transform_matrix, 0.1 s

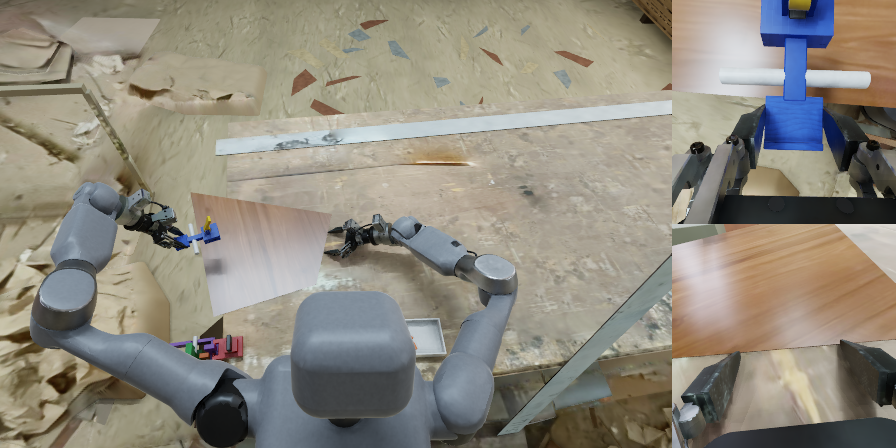R 599 37 5, 12 88 -46, 99 -13 0, 87. L 517 497 132, 18 -42 -89, -92 -39 0, 46. Camera -113 31 1141, 57 -2 -82, 0 -100 2
right matrix: 0.060 0.991 0.119 0.599 0.454 -0.133 0.881 0.037 0.889 0.001 -0.458 0.005; gripper: 0.087
left matrix: 0.350 -0.920 0.177 0.517 -0.818 -0.392 -0.422 0.497 0.457 0.003 -0.889 0.132; gripper: 0.046

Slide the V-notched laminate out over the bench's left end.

right matrix: 0.054 0.993 0.104 0.606 0.455 -0.117 0.883 0.043 0.889 0.000 -0.458 0.005; gripper: 0.086
left matrix: 0.350 -0.920 0.178 0.517 -0.817 -0.393 -0.422 0.497 0.457 0.003 -0.889 0.132; gripper: 0.000
